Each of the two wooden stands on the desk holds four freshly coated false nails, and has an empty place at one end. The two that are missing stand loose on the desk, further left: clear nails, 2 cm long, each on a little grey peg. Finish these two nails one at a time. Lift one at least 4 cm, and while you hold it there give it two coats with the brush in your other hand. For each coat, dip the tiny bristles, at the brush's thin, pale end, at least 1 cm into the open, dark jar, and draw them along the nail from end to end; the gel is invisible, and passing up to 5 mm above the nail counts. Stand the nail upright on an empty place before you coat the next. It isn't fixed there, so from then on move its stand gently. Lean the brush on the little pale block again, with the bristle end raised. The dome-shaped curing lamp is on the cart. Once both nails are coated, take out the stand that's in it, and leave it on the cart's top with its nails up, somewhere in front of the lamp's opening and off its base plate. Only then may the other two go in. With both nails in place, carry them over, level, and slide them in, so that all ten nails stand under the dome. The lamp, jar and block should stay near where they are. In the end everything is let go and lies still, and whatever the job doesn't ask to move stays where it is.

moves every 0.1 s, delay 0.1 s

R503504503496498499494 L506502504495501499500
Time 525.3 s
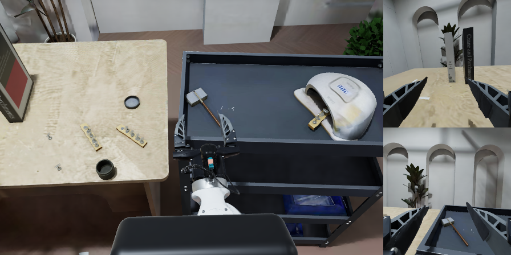C555 R505652370490486599600498509078e570661251 L348679356474498596596510526078e414651239

R505508506492495498495 L512504507490502499500
R513512512486491495486 L523504514482504499489
R518517516481488493488 L531507519475506498489
R522514519480488493482 L536502521474507499486
R522514519480488493487 L535503521474507499491
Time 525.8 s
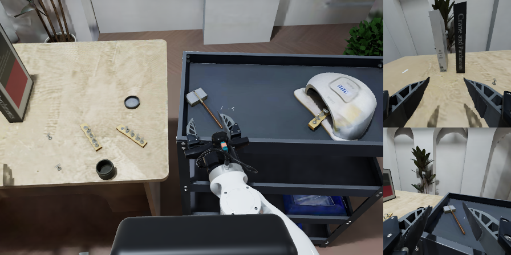C555 R509660375475513596596495526059e579658254 L357684363480530593598511518066e410648237

R522513519480487493482 L535503522475507498488
R522516519479487493488 L533501524475507498492
R522515519480488492482 L533501524474507498488
R519515517479488492487 L532501524474507498491
R515517514487493495492 L532502524475506498488
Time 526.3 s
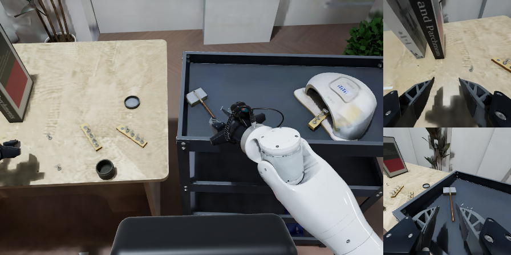C555 R518670383457553573586498551030e589651269 L375688373493573568600509501047e400640252

R512521512495497498500 L530502523474506499492
R505524503497498499500e509491506 L528503522474506498488
R503515502e508493503 L516507513468505501491e499405588
R501508499 L505512509473502502494e512427577
R501504499 L492512508478499504500e521444567
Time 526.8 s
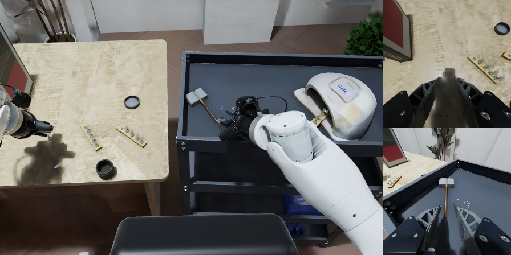C555 R521678387455560567583500556025e593645277 L396693383507592539599498485030e395623279

L480507507486497506500e519460548
L478503508493498506500e514476529
L487500505499499504500
Re504496502 L499502500
Re504496502
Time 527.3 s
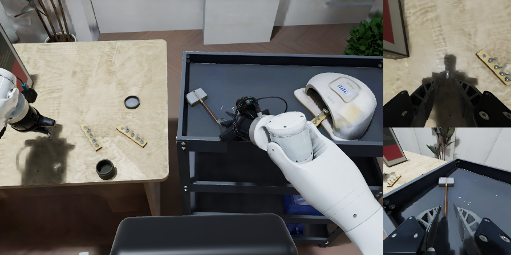C555 R521678387455560567583500556025e594645277 L392697385503597524599500487029e400610295

hold
hold
hold
hold
R496502503497501499500 L499503501499501500500
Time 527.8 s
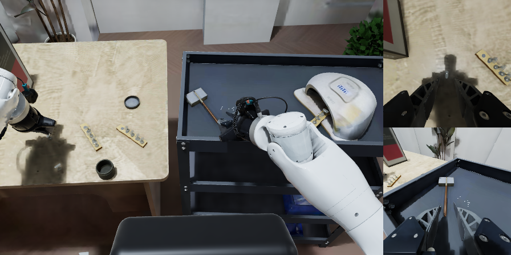C555 R521678387456560566583500556025e593644278 L392697384503597524599500487029e400611295

R494503507494501497500 L500505502
R486505514489500494500 L501508505500502500493
R482508519485501491500 L501511507500504500493
R481509518489501494492e477487540 L500511505500503501495
R483513514494500497492e488486528 L501509505
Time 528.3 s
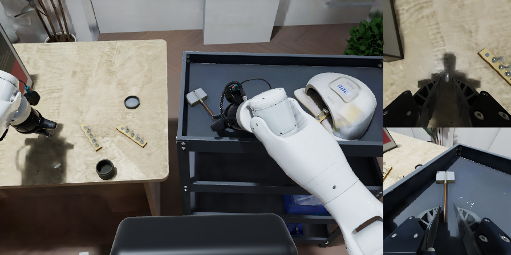C555 R517682392464575555584501554023e585643289 L392701386504597523599500483022e404612298

R495517509497500498500 L501507503
R496514505 L501507501
R498510502 L501505501e506498506
R498506500e506492505 L500504500e504497505
R499502500e507492504 L497501501
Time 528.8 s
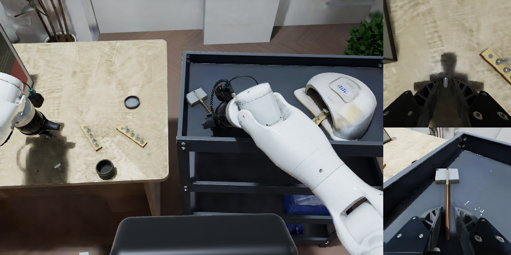C555 R513688396465578552584502554017e582640296 L393705387505597524599499483021e407613301

R503502500 L499499501
R502501500
L501499501
hold
hold
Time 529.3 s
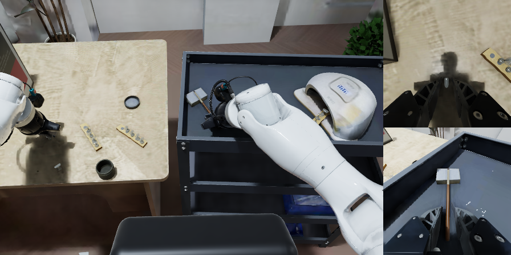C555 R514689396465578552584501554017e583638297 L392705387504597524598500483021e407612302

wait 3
L500499501
L501498502
R500500500500500500495 L502499501500500500495
R500500500500500500495e503495502 L502500500500500500495
R499500500500500500492e503495502 L501500500500500500491
R500501499500500499494 L500500500500500499492
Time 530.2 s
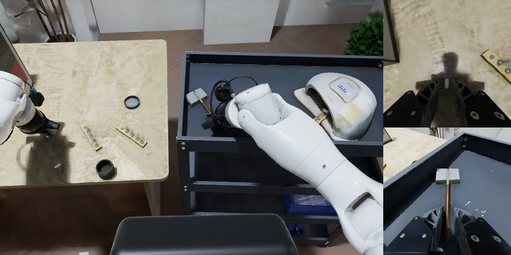C555 R514689396466578552584501554011e584637298 L393704388504597524599501483015e407612302

R499500500500500500495 L500500500500500499494
R499500500500500500495 L500500500500500500495
L501500500500500500495
L501500500500500500495
L501501500500500500495
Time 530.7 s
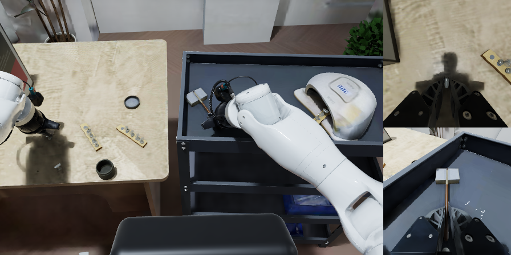C555 R514689396466578553584501554004e584637298 L392704388504597524599500483007e407612302

R500500500500500500505 L500500500500500500495
R500493500 L500492500500500500505
R500485500 L500484500
R495470497499500501500 L507470499500497500500
R491459494499501502500e505489507 L515462496499494500500
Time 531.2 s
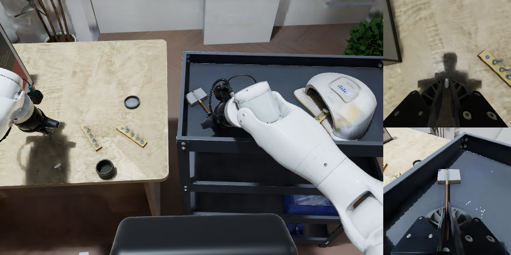C555 R513686394466579551584501554004e584636298 L393700387503597523599500484007e405610301

R473461481492504506500e502483514 L534466492498489499500
R461472467484507508500 L544476486496484499500
R451479459481507509500 L552481478493480500500e495475500
R444480456481507510500e479494517 L560480473492477500500e498479502
R442479457480507511500e483485520 L565479469491475500500e503482505
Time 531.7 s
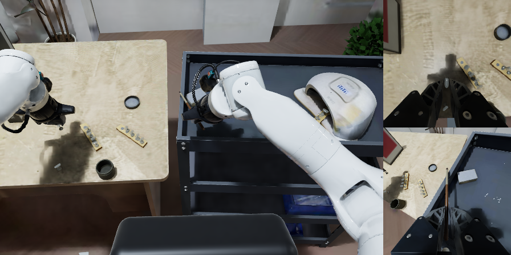C555 R498672380462585536589523540004e579633304 L408688385501598521600498505008e400601298

R449482460480507509500 L568478466489474500500e507485509
R449484462480508510500 L559482469490480500500e509491510
R447485461479508510500 L546487478493488500500
R449488465479508511500e479492512 L521497493498496500500
R451490468479508511500e483492509 L505504500
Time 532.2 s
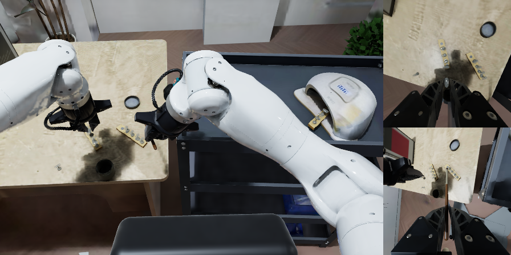C555 R471664358449586508586550512004e568631310 L432681375497600509593500537008e402596300

R459502472480508509500 L500505500
R458510471480508510500 L500503499
R462520475479509510500
R466524480478509511500
R478523487485506507500 Le500506499
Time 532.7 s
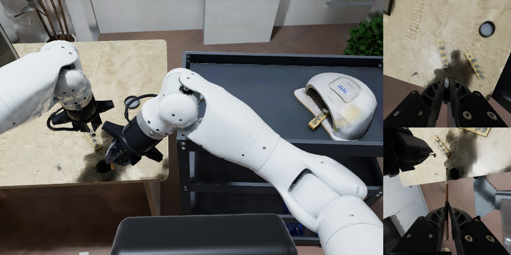C555 R450669343434574486575562477004e558634310 L433682375497599510593500537008e402597301

R488521493493503503500 Le500507499
R493514497
R498513498
R499506500e496506495
Re496505496
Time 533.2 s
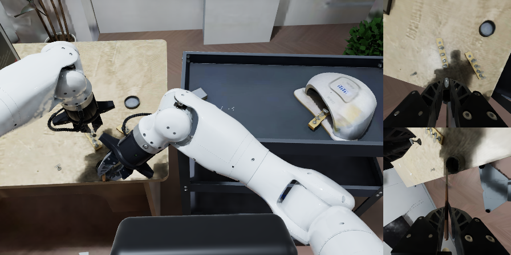C555 R445677340430569481571562467004e555639306 L433682375497599509593500537008e402598301

R499497501
R500498502
R500499502
R500499501
hold
hold
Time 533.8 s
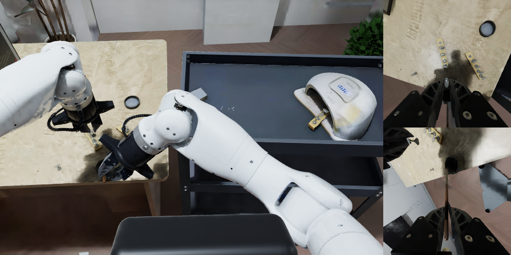C555 R445678340430569481571562467004e554640305 L433682375497599510593500537008e402598301

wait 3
R499505502
R499511503
R499517504501500500500
R499520503
R500518501
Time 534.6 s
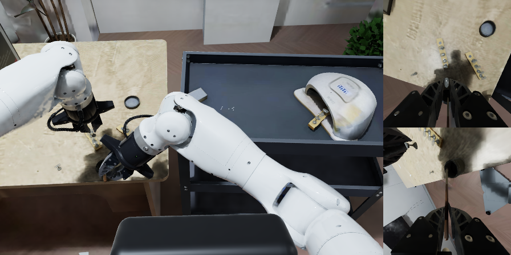C555 R445681342429569482570564468004e553640305 L433682375497599510593500537008e402598301

R500515501
R500509500
R500505499
R500502499
R500502499
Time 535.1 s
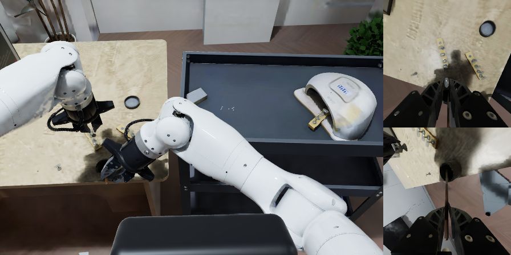C555 R445686343430569482570563468004e552641304 L433682375497599510593500537008e402598301

R500502499
R500502499
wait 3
R500492498
R501483497
R501470498
R501461501
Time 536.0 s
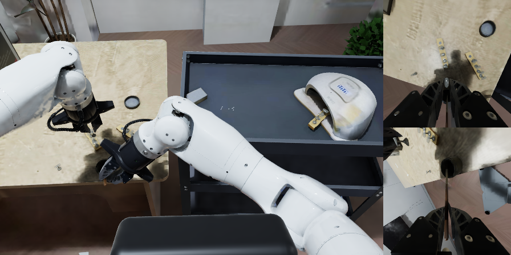C555 R445682341430569481571563467004e553641304 L433682375497599510593500537008e402598301

R500470500511500504500
R501484498521500508500
R503496495523500509500e526521475
R502498496524500510500e524520473
R498496505515500507500
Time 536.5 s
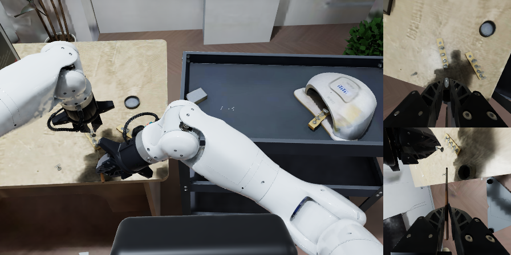C555 R444672341422563501562577488004e561644301 L433682375497599510593500537008e402598301

R497497512506500502500
R495498515
R495500512
R498500507
R500499503
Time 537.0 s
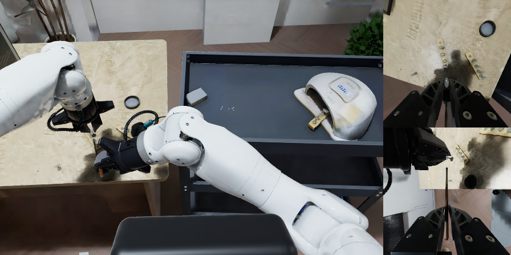C555 R442672346420559507559581495004e561645299 L433682375497599510593500537008e402598301

hold
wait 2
R499500505
R497501509
R496502511
R496502512
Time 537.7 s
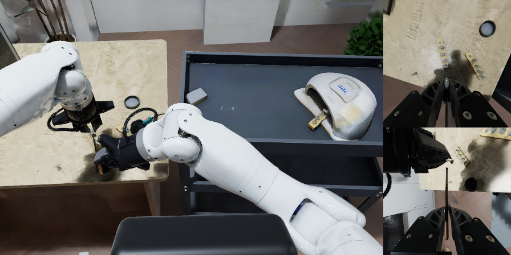C555 R442672348420559507559581495004e560644300 L433682375497599510593500537008e402598301

R496502512
R496502512
R495502512
R495501512
R496501512
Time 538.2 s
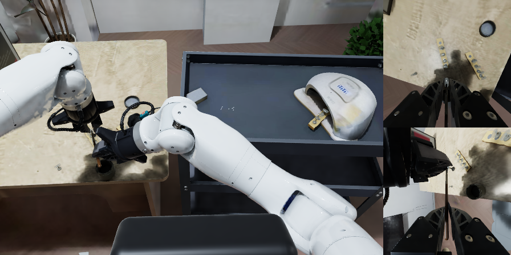C555 R439673354420559507559581496004e556643303 L433682375497599510593500537008e402598301

R497501511
R498501507
R499500503
hold
hold
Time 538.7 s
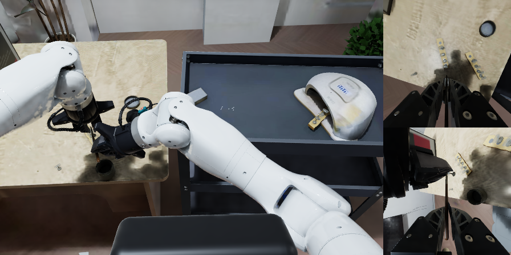C555 R438674357420559507559581495004e554641304 L433682375497599510593500537008e402598301

hold
R501499498
R502500495
R503500492
R504501491
R504500490
R505500489
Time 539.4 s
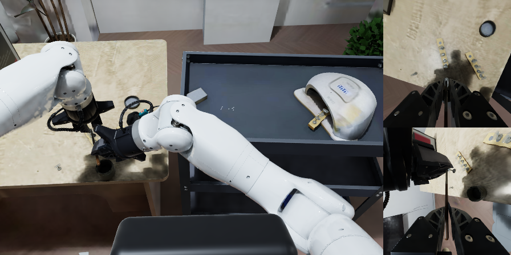C555 R439673354419559507559581496004e556642303 L433682375497599510593500537008e402598301

R504500489
R504500489
R507499482
R509498475
R508501476491500497500
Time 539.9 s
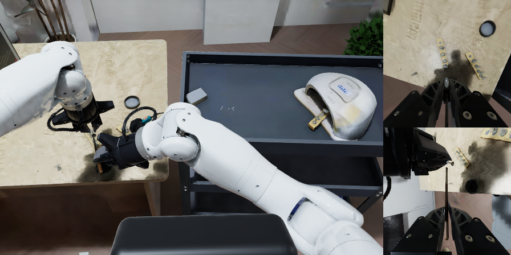C555 R442672348419559508558581496004e559644300 L433682375497599510593500537008e402598301

R507505480483499494500
R504506491479499492500
R502507498476500491500
R500512501482501493500
R500516502489501495500
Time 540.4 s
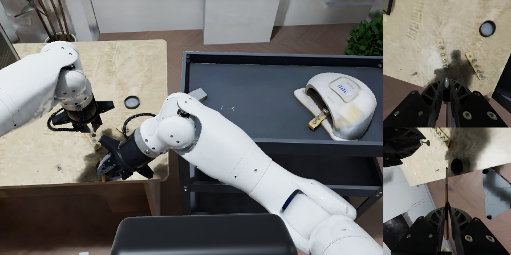C555 R445676340428568486569567472004e556642303 L433682375497599510593500537008e402598301

R500521502494500497500
R498522504
R498522503
R499518501
R500511499
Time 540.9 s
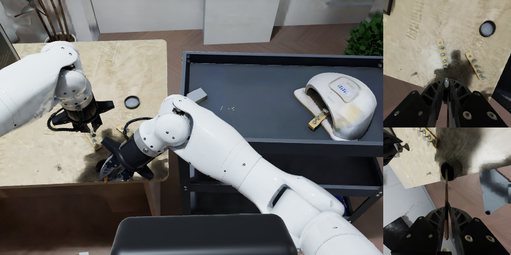C555 R444685343430569481571563467004e551641304 L433682375497599510593500537008e402598301

R500505498
R500502498
R500501498
R500501499
hold
Re497503497
Re497503497
hold
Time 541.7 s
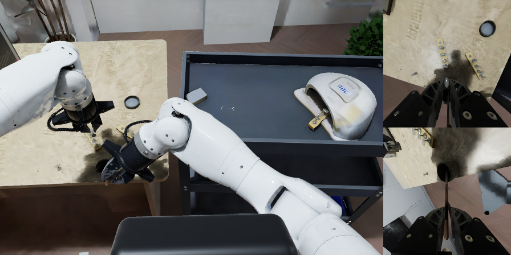C555 R444687342431569481571562467004e550642303 L433682375497599510593500537008e402598301

hold
hold
R501491500
R502483498
R501470499
R502463500
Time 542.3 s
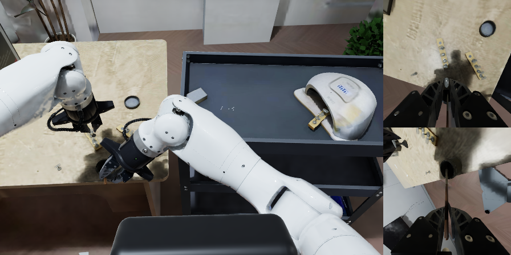C555 R445683341431569480571562466004e551642303 L433682375497599510593500537008e402598301

R500469500511500505500
R500481498520500508500
R502493495523500509500
R501496496525499510500
R499498503516499506500
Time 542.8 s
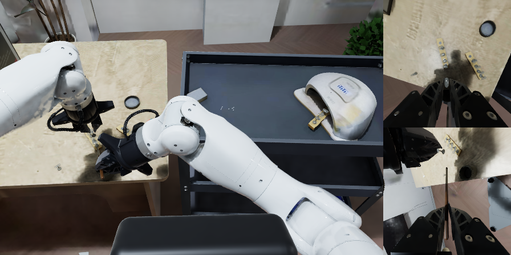C555 R444671342422562500562577486004e559645300 L433682375497599510593500537008e402598301

R496498510507500502500
R495499514503500501500
R495501511
R498502507
R499500502
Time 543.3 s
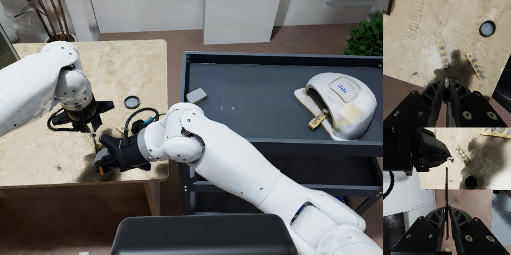C555 R443671347419559506558581495004e560646299 L433682375497599510593500537008e402598301

hold
hold
R498502503
R496504506499500499500
R496504509
R496503510
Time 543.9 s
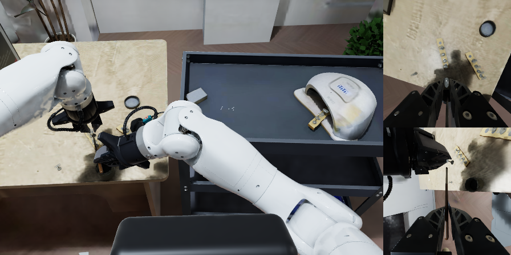C555 R442672349420559506559581494004e558645300 L433682375497599510593500537008e402598301

R496502511
R495502511
R495502511
R496503511
R496502511
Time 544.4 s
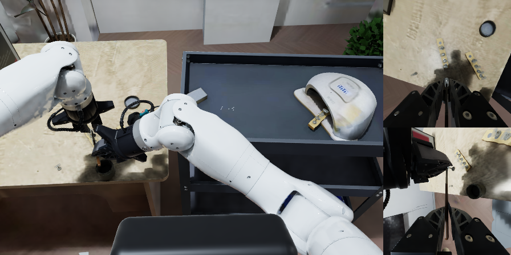C555 R439673354420559505559581494004e555643302 L433682375497599510593500537008e402598301

R497502510
R498501505
hold
hold
hold
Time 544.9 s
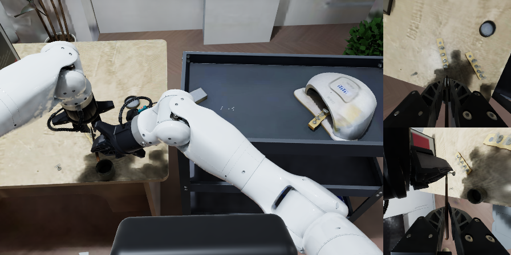C555 R438674357420559505559580494004e553642303 L433682375497599510593500537008e402598301

hold
R501501498
R502501495
R503500492
R504500491
R504499490
R504499489
R504499489
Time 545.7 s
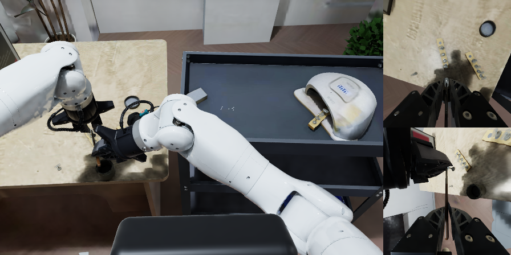C555 R440673353420559506559581494004e555644302 L433682375497599510593500537008e402598301

R504500489
R507499482
R509497475499499501500
R508499477491499498500
R508501482484499494500
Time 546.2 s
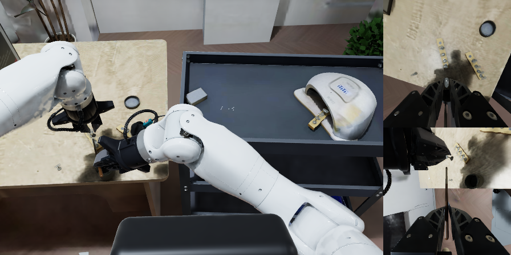C555 R443672344420560503559580492004e559646299 L433682375497599510593500537008e402598301

R504499492480500492500 L497502505501498501500
R502501499477500491500 L493505510502496501500
R500503501482500494500 L487510520504492502500
R500505501489500496500 L481514528506488503500
R500509499495500498500 L480516530508486504500e513516508
